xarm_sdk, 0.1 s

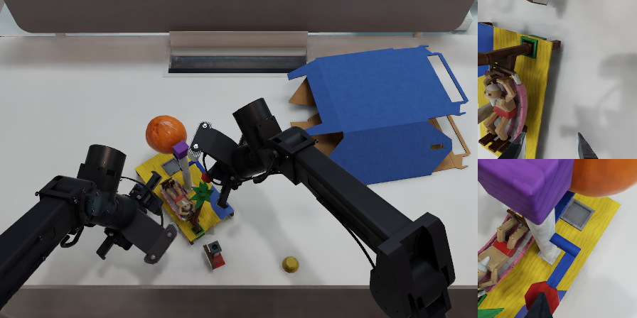R 437 72 115, 19 63 -75, 96 -29 0, 0. L 345 182 98, 25 -34 -91, -70 59 -41, 37. Camera -3 10 867, 53 1 -85, 1 -100 -1
right.set_servo_cartesian([437.5, 71.6, 114.7, 179.8, -41.5, 73.2])
right.set_gripper_position(0)
left.set_servo_cartesian([344.6, 181.9, 97.9, -155.6, -5.1, -132.5])
left.set_gripper_position(360)

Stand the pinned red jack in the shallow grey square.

right.set_servo_cartesian([438.1, 70.0, 112.6, 179.8, -40.7, 72.9])
right.set_gripper_position(4)
left.set_servo_cartesian([336.3, 173.1, 97.4, -152.1, -14.2, -128.6])
left.set_gripper_position(367)
